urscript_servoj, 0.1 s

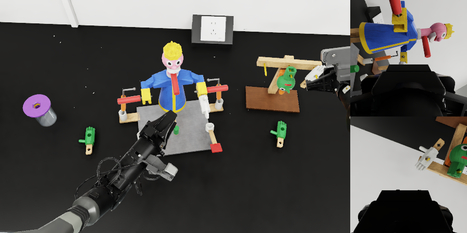R joints -9 114 -102 -8 19 -16, 584 -413 262, 88 -25 -41, 8 92 -38, 31. L joints -28 122 -66 14 -56 85, 481 -10 185, 76 -64 10, -13 -1 99, 49. Camera 135 -4 824, 49 -2 -87, -3 -100 1
servoj([-0.1578, 1.9873, -1.7812, -0.1376, 0.3367, -0.2758]) # right
rq_move(162) # right
servoj([-0.4894, 2.1255, -1.1520, 0.2439, -0.9698, 1.4878]) # left
rq_move(110) # left

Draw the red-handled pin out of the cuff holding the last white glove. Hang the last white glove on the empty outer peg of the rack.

servoj([-0.1428, 1.9723, -1.6982, -0.2358, 0.1620, -0.3083]) # right
rq_move(167) # right
servoj([-0.5631, 2.1991, -1.2387, 0.2081, -0.9608, 1.5105]) # left
rq_move(106) # left
